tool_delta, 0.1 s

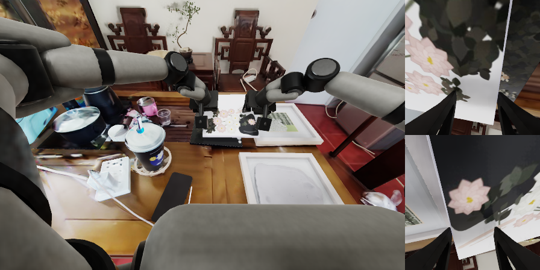R 191 347 470, -19 86 48, -98 -21 -2, 47. L 28 354 481, 27 87 42, -96 20 19, 46. Base. Camera 432, 0 72 69, 100 0 0

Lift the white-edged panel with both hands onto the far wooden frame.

R491460491499500498499 L495461513499500499499 B500500500
